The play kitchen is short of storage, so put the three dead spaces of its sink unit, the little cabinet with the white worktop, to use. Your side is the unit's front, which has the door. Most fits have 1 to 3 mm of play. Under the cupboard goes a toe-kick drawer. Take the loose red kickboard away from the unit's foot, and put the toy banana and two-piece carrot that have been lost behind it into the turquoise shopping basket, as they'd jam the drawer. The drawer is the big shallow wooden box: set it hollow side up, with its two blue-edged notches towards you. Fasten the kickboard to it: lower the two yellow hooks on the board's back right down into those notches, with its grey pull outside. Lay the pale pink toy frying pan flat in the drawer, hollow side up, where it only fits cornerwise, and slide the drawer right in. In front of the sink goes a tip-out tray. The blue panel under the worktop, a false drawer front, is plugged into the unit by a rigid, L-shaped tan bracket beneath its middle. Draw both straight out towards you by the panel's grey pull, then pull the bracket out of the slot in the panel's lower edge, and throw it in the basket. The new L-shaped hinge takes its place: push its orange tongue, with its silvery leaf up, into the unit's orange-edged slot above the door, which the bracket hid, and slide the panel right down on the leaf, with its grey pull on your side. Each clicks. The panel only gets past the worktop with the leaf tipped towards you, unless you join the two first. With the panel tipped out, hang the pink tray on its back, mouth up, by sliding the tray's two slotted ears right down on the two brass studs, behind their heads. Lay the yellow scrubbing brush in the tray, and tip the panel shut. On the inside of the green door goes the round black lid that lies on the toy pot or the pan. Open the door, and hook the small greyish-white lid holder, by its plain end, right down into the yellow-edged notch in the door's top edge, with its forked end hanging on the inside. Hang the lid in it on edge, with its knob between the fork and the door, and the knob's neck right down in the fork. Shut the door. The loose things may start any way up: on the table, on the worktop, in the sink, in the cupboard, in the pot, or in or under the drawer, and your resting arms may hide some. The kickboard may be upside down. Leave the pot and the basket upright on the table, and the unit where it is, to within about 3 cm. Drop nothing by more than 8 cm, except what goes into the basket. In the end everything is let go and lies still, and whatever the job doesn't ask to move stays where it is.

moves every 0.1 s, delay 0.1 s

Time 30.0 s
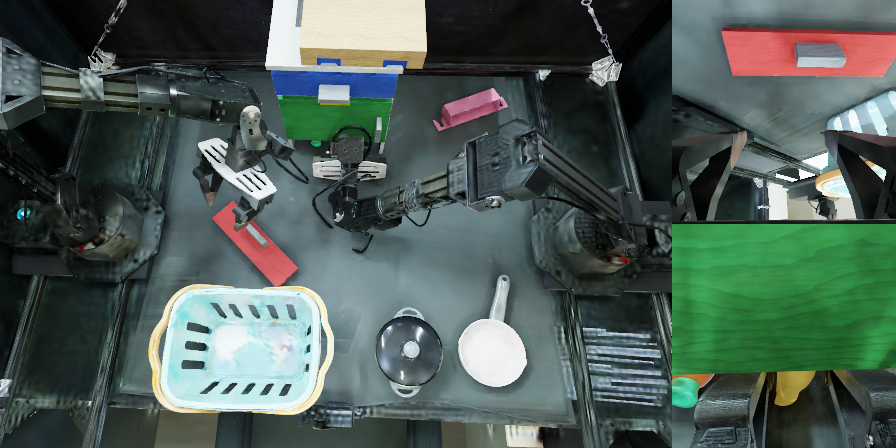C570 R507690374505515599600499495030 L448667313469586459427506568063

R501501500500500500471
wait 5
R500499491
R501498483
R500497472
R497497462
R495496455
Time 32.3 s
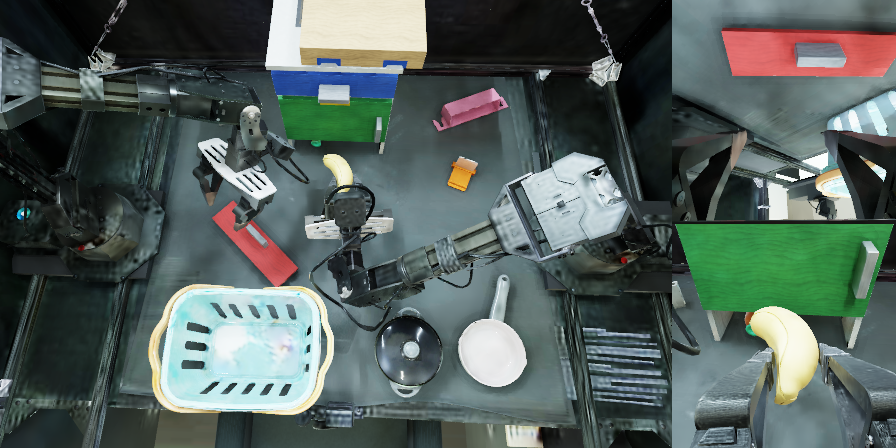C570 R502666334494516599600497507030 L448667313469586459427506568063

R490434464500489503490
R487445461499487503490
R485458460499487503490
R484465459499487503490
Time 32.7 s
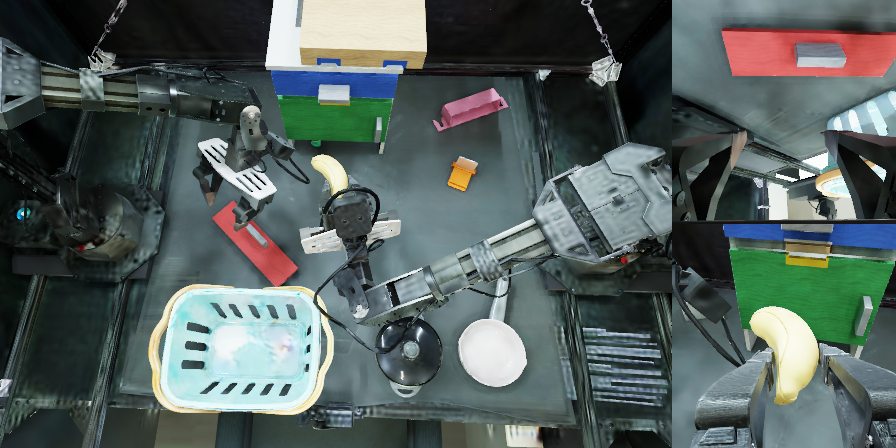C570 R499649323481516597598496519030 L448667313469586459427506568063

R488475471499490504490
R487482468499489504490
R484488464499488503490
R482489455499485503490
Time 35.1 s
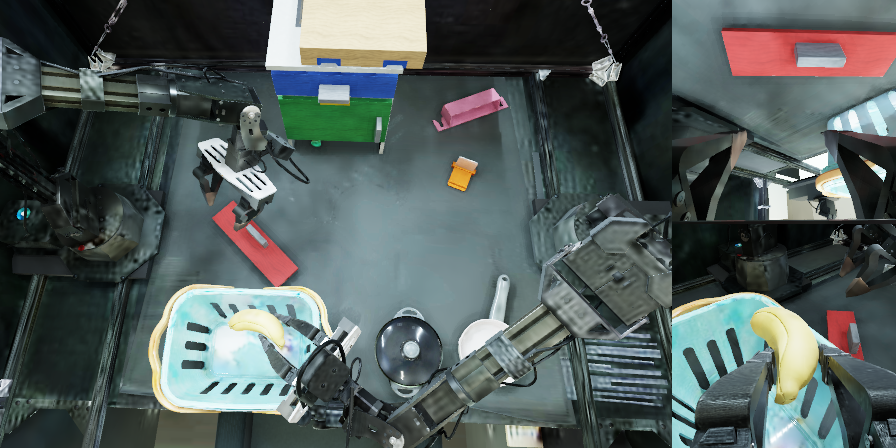C570 R473653265422516561561499579030 L448667313469586459427506568063

R496497482500495501490
R496496482500495501490
R497496482500495501490
R497496482500495501490
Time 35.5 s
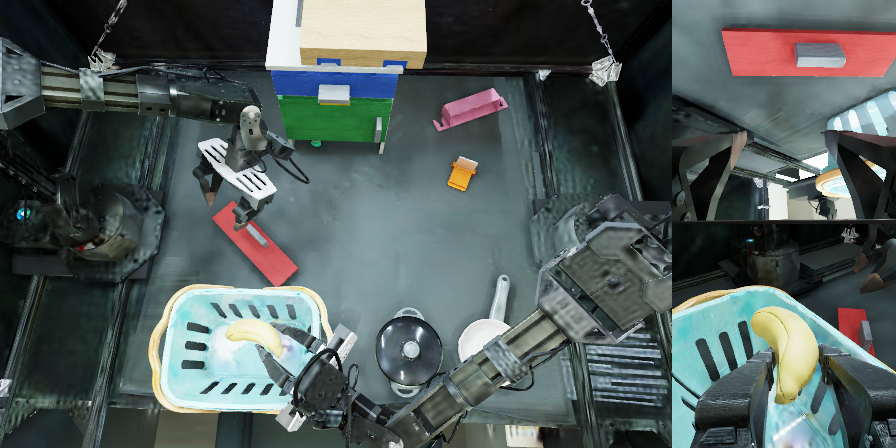C570 R472654263420517558558498581030 L448667313469586459427506568063

R497495483500496501490
R498494486500497501490
R499493488500497502490
R500493489499498502490
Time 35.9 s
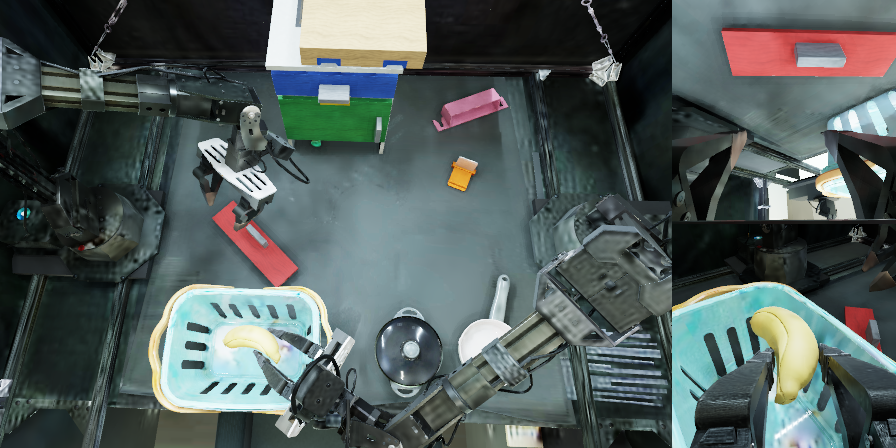C570 R471655261419517556556498583030 L448667313469586459427506568063

R500493489
R501493490
R501494490
R500494491
R501494490
R500494491
R500494491
R501494490
R501493490
R500493491
R501494490
R501494490
R500494491
R500494491
R501494490
R501493490
R500494491
R501494490
R501494490
R500494491
R501494490
R500493491
R502488484498497502527 L487500503498499500500
R503483475497496503527 L474500506496499499500
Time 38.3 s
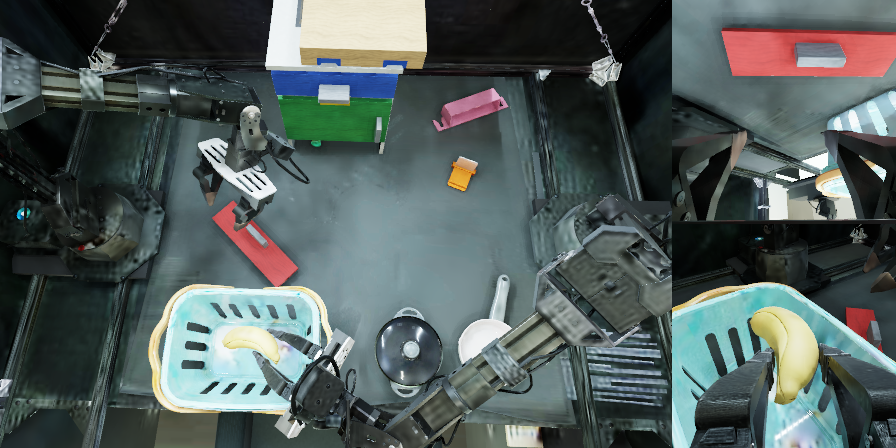C570 R471655260419517556556497583032 L448667313469585459427506568063

R503482492497500503523 L465499509495497498500
R504484513498505503505 L461499509495497497500
R504485531499509502500 L466499507495497498500
R504484541498511502500 L472499506496498498500
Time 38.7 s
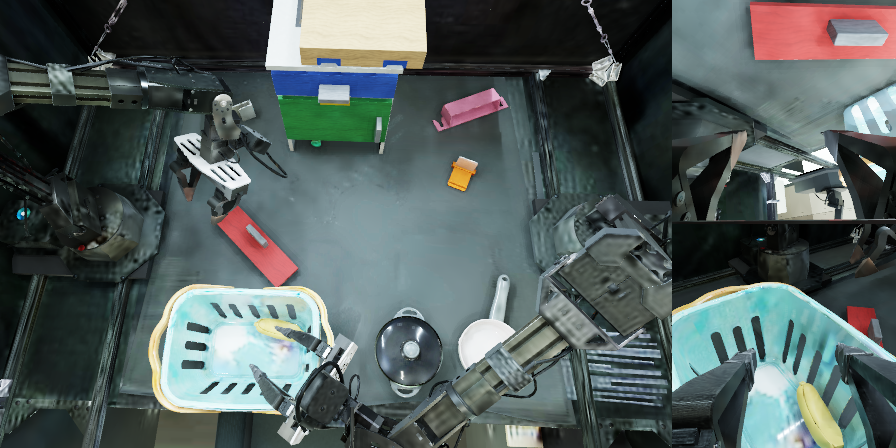C570 R472654260419516557557498582056 L437667316471584453426511566063

R503483541498510503500 L477500504497498499500
R503483539498510503500 L486500502
R504484539498510502500 L493500500
R504483541498511502500 L497500499
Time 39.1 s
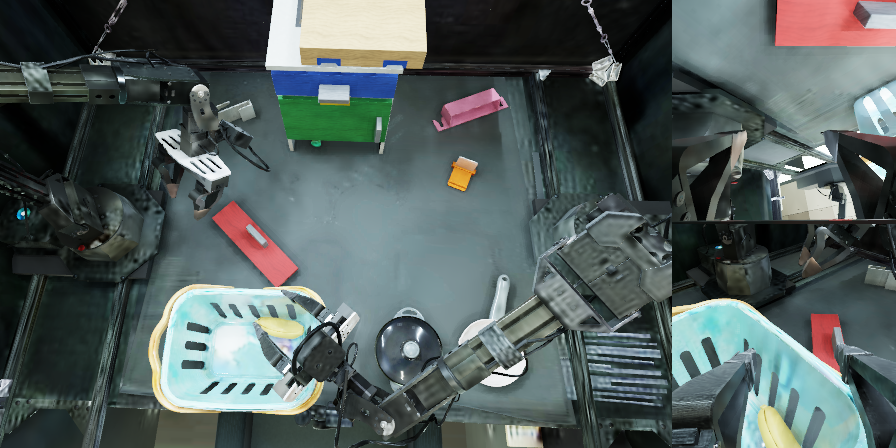C570 R473653274427516567567498574056 L431667318474583450425515564063

R503484529498508503500 L497500500
R503485529499508503500 L497501499
R504485532499509503500 L497501499
R505484538499510502500 L498500500
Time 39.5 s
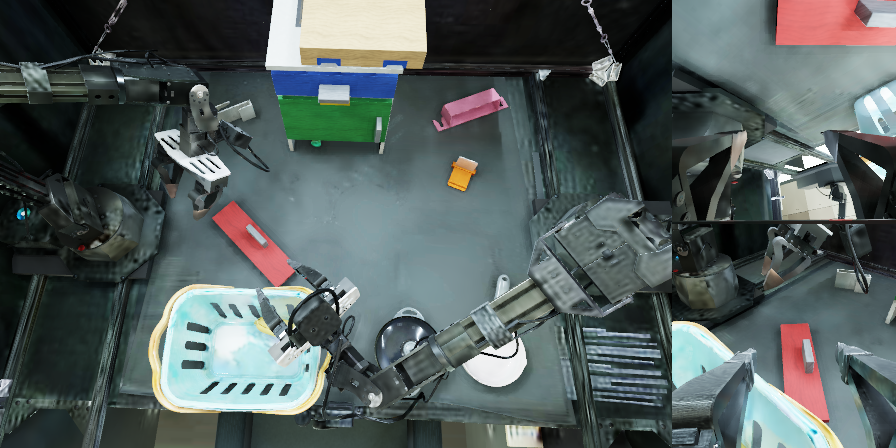C570 R474652286435516574575498566056 L430667318474583450425515564063

R503484530498508503500 L498500500
R503485531498508503500
R504485532498509503500 L498500500
R504485538499510502500
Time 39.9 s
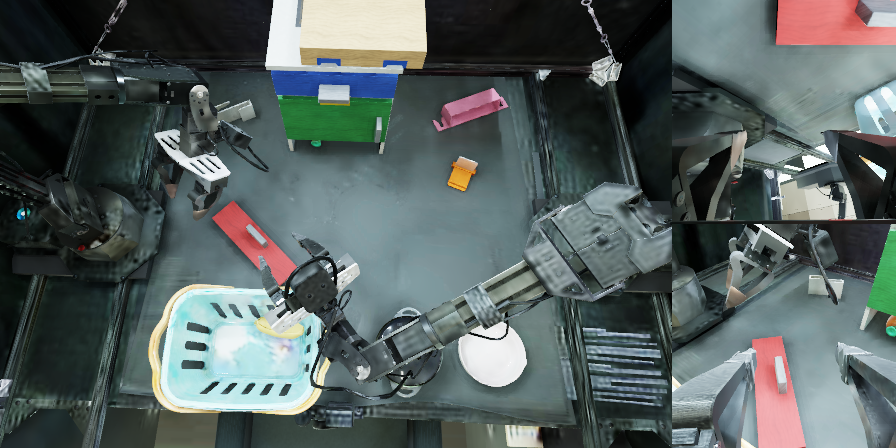C570 R476651298443516581582498558056 L430667318473583450425515564063

R503485530499508502500
R503485530499508503500
R504485533499509503500
R504484538499510503500 L498500500
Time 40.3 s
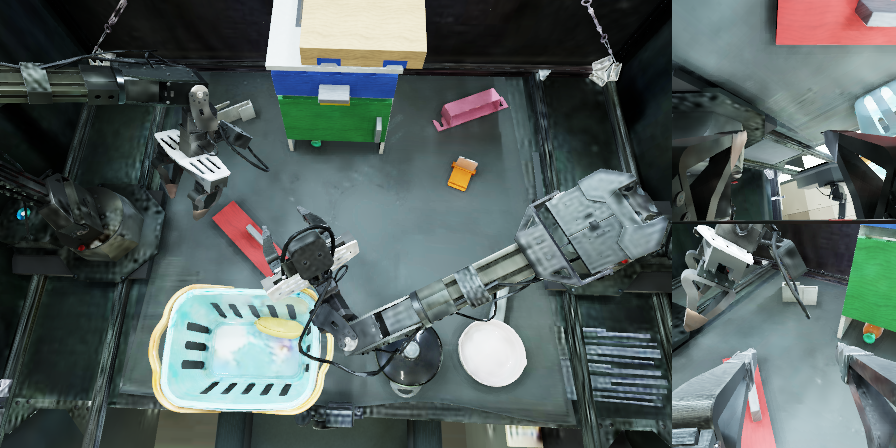C570 R477651309452516586587498549056 L430667318474583450425515564063

R502485529499508502500
R502488529499508503500
R502492530499508503500
R503495536499510503500
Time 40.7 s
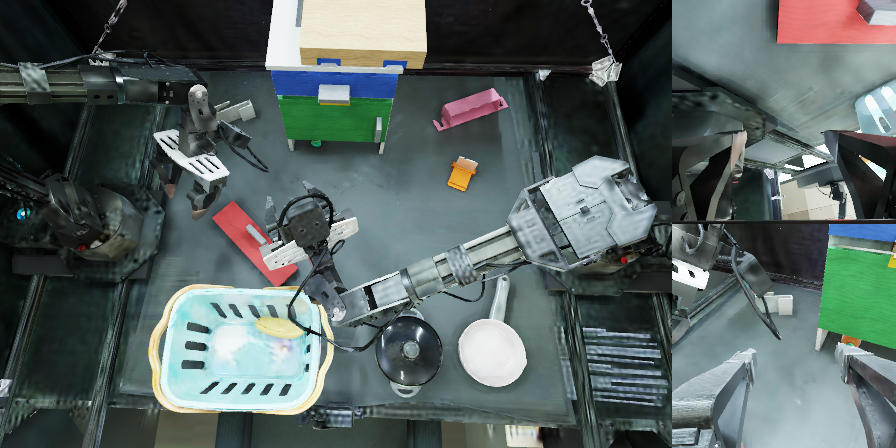C570 R479650321461516591592498539056 L430667318473582450425515564063

R501496528499508503500
R501506526499507502500
R501515524500507502500
R502520528500508502500
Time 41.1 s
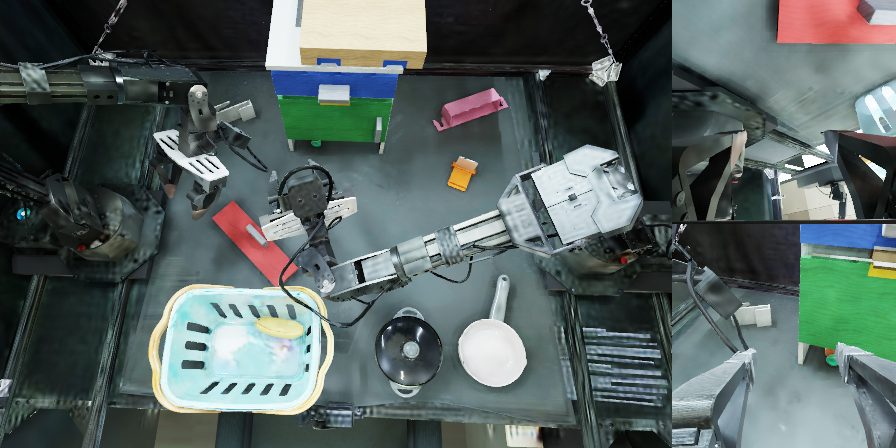C570 R480652332471516594595499530056 L430667318473582450425515564063

R501512521500506502500
R501515519500506502500
R500521517500505502500
R501528519500506501500
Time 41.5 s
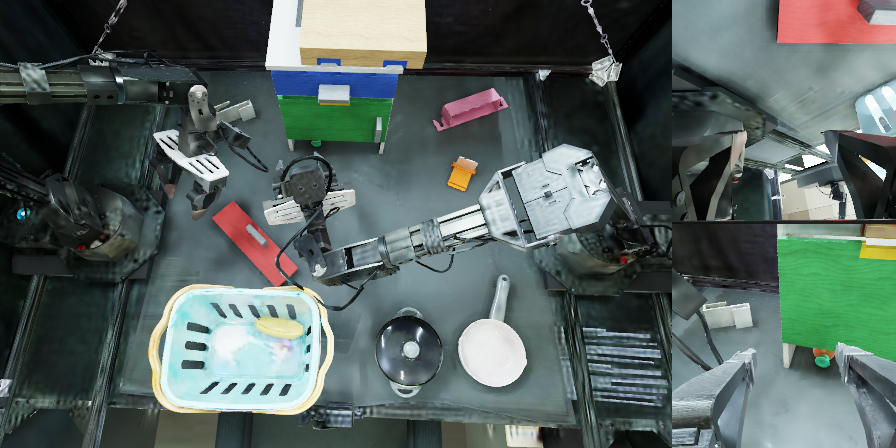C570 R482660340478516596598500522056 L430667318473582450425515564063

R500517516500505501500
R501518516500505502500
R501523516500505502500
R502529520500506502500
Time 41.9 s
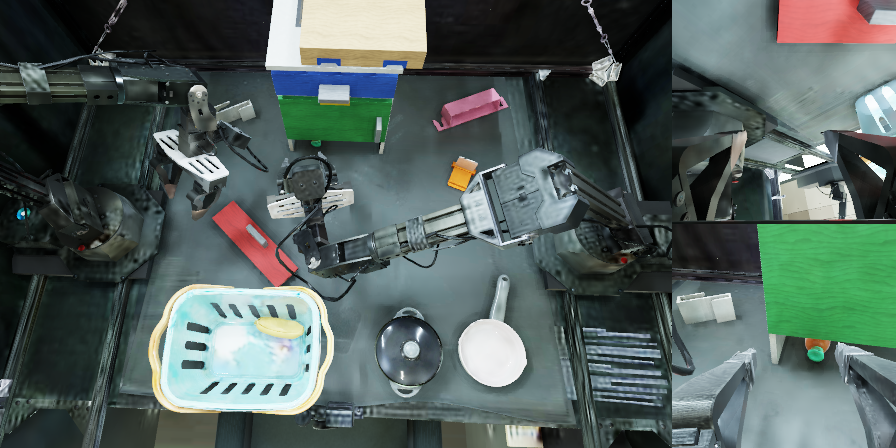C570 R483669346484516597599499516056 L430667318473582450425515564063

R502530522500507502500
R501528522500506502500
R500522517500505502500
R499516513500504502500
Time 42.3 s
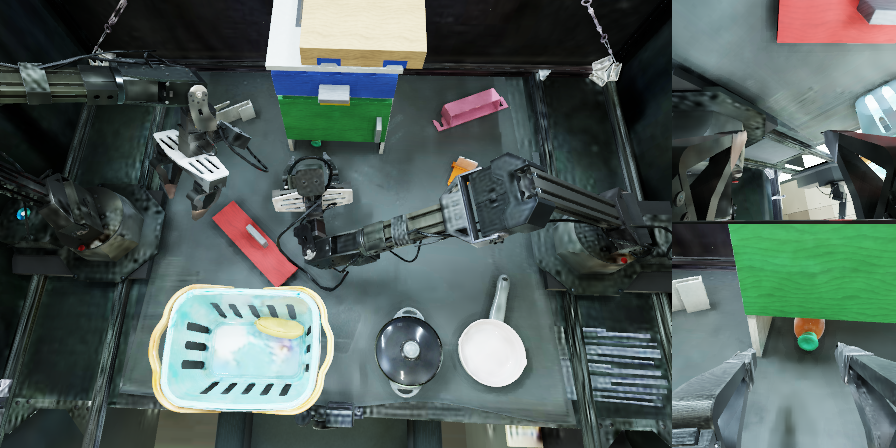C570 R485681354491516598600499509056 L430667318473582450425515564063

R499513511500504502500
R499510508500503502500
R499508507499503502500
R497503504
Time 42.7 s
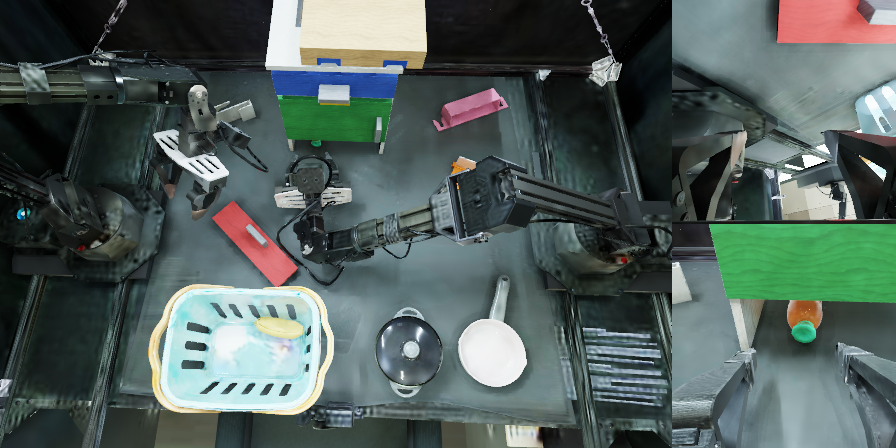C570 R486687358495516599600499505056 L430667318473582450425515564063

R498500503
R499498504
R501499505500501501500
R502499506
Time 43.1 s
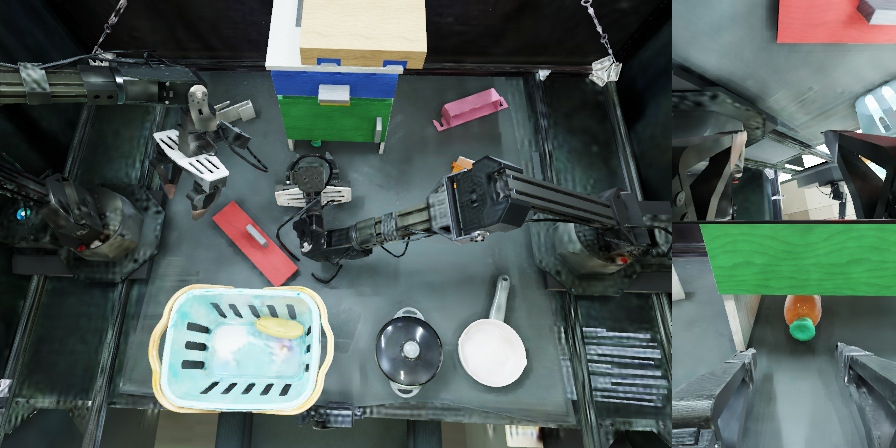C570 R486689359497516599600500503056 L430667318473582450425515564063

R502500505501501499500
R503501506
R502500504
R501498503
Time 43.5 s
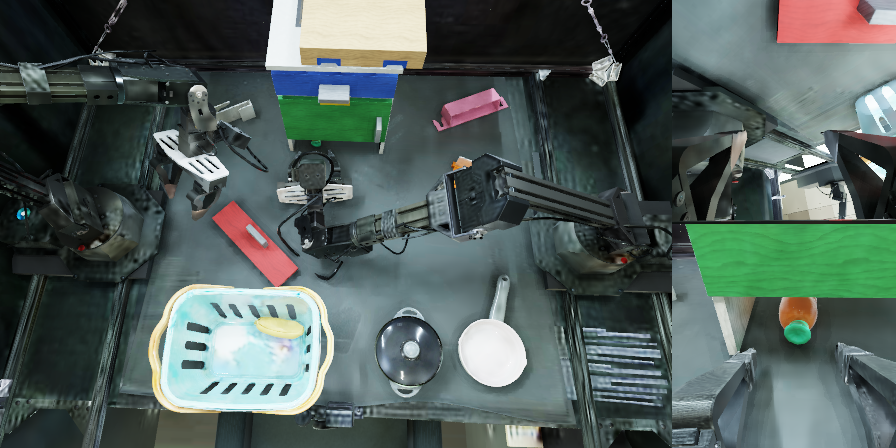C570 R488690361498516599600499502056 L430667318473582450425515564063

hold
R499498500
R499498500
R498497500
R498497500
R498497500
R498497500
R498497500
R499498500
R499498500
R499498500
R499498500
R499498500
R499498500
hold
R499500506
R499500512
R499501516
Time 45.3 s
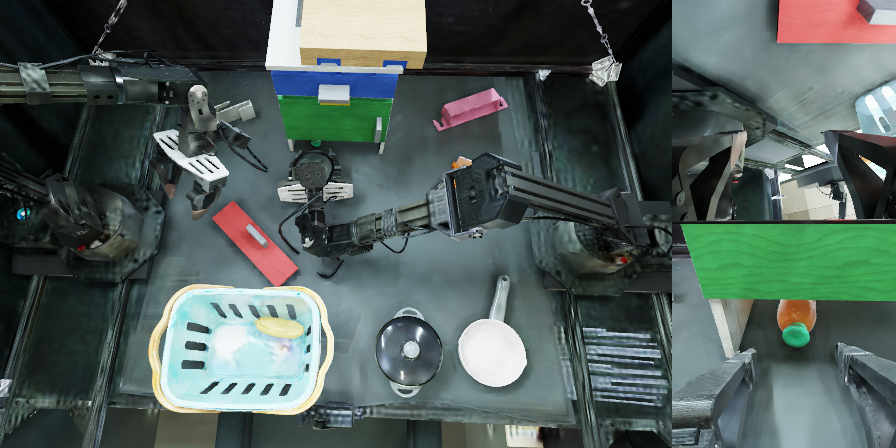C570 R488690362498515599600499503056 L430667318473582450425515564063

R500502518500501500500
R500503517
R499502516
R499502515
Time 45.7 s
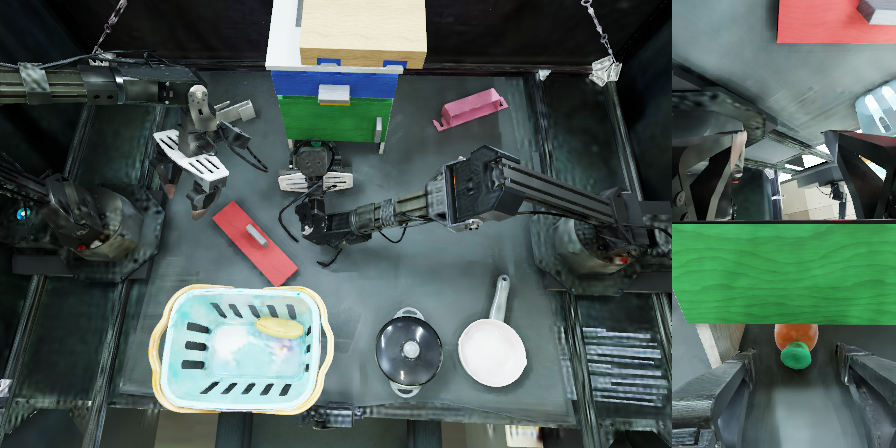C570 R488690368499515599600499501056 L430667318473582450425515564063

R499501513
R500501511
R500501506
R499501505
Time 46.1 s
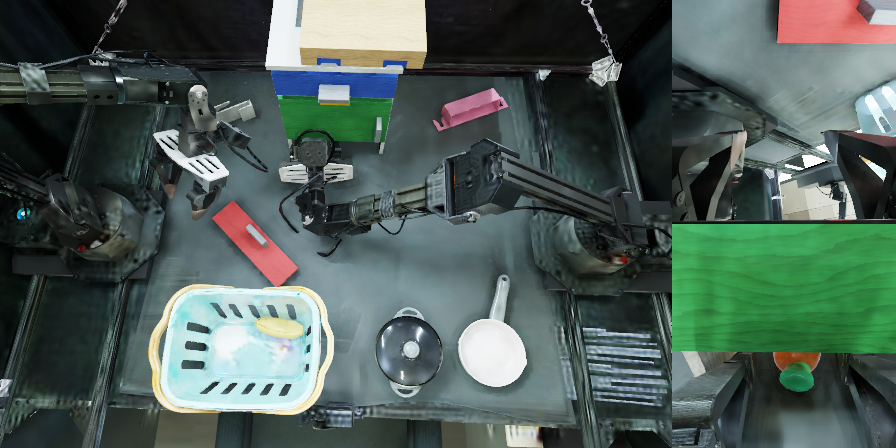C570 R488690373499515599600500501056 L430667318473582450425515564063

R499501506
R500501508
R500501509
R500501506
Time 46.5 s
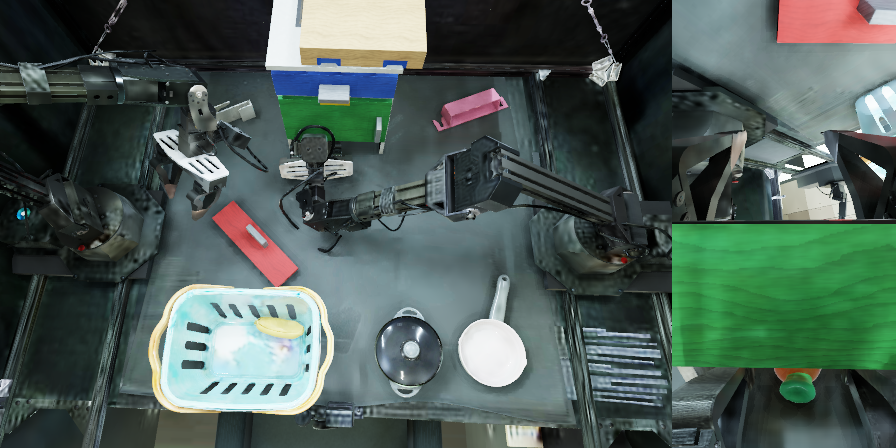C570 R488690375499515599600500501056 L430667318473582450425515564063

R500501503
hold
hold
hold
R499501499499500499460
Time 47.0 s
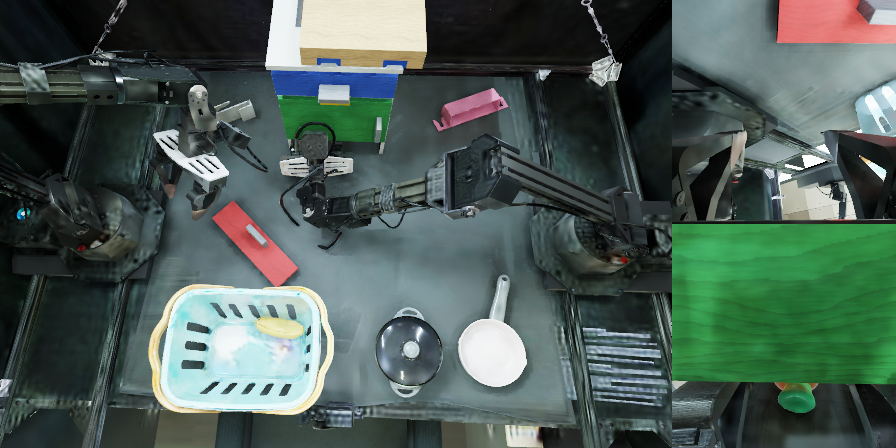C570 R488690376499515599600500501056 L430667318473582450425515564063

R499501499499500499460
R500501500500500500460
R500501500500500500468
R500501500500500500468
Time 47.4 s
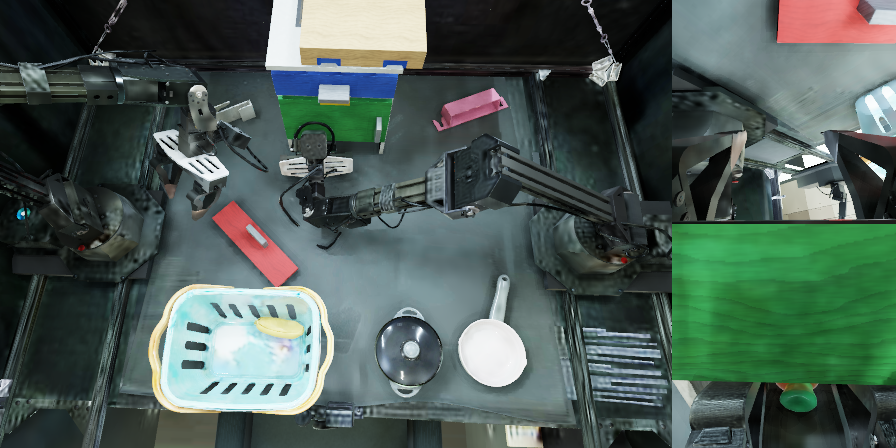C570 R488690376499515599600499501034 L430667318473582450425515564063

R500502500500500500468
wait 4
R500500491
R500499482
R500498471
R498498460
R499498453
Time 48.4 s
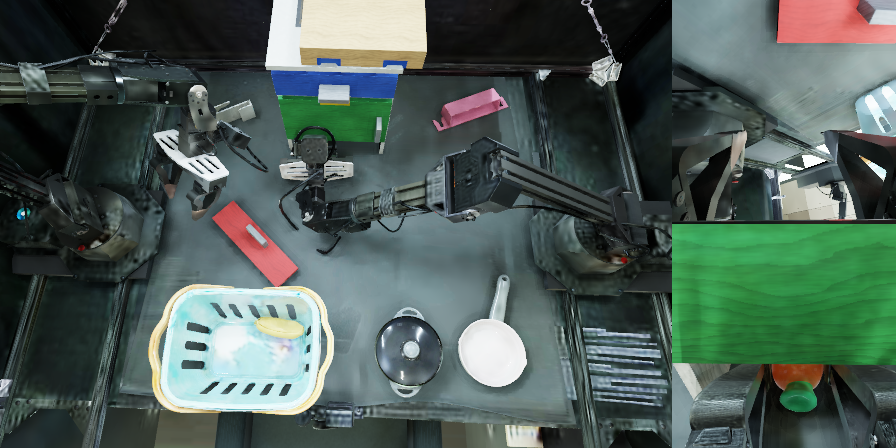C570 R489690372500515599600499500033 L430667318473582450425515564063

R502498451
R505497451
R506497450
R504492448496494501490
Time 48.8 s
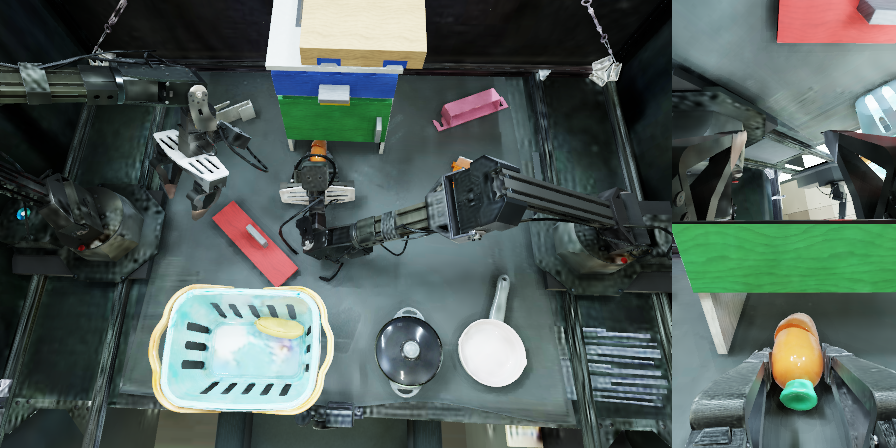C570 R490690359501515599600499500033 L430667318473582450425515564063

R503487448494491502490
R500480451491485503490
R499473456489482505490
R498470459488480505490
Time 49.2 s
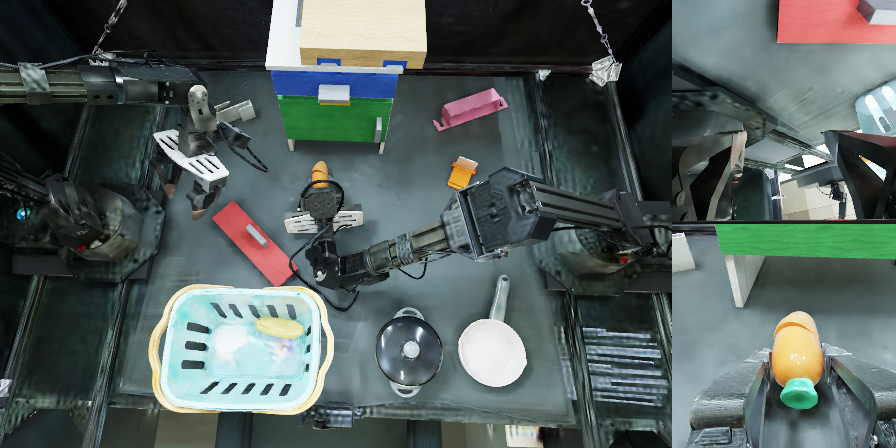C570 R490688343489522597599500512033 L430667318473582450425515564063

R499470459488480505490
R499471458488479505490
R499471457488479505490
R500472457488479505490
